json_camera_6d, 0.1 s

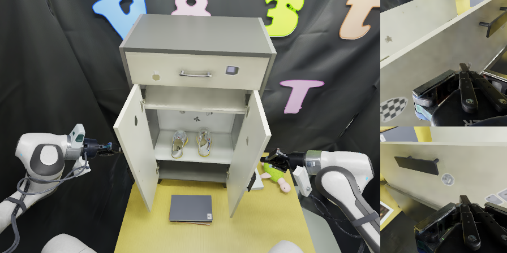R 313 142 871, -73 5 68, -52 -70 -50, 1. L -284 103 868, 76 13 63, -64 30 71, 0. Camera 1354, 0 -70 -72
{"right": {"position": [0.313, 0.142, 0.871], "rotation": [-0.446, 0.717, -0.536, -0.518, -0.695, -0.499], "gripper": 0.001}, "left": {"position": [-0.284, 0.103, 0.868], "rotation": [0.099, 0.944, -0.314, -0.640, 0.303, 0.706], "gripper": 0.000}}

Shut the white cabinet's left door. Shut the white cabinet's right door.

{"right": {"position": [0.288, 0.142, 0.869], "rotation": [-0.399, 0.750, -0.528, -0.521, -0.659, -0.542], "gripper": 0.002}, "left": {"position": [-0.278, 0.101, 0.874], "rotation": [0.110, 0.945, -0.307, -0.626, 0.306, 0.717], "gripper": 0.000}}
